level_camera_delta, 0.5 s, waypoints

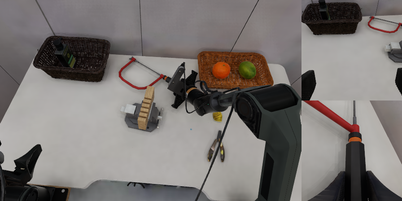R 110 668 468, -31 57 77, 47 -61 64, 25. L -311 431 127, 16 50 85, 99 -3 -16, 99. Camera 699, 0 86 50, 100 0 0

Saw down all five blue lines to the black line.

R500503497499500500503 L500500500500500500501
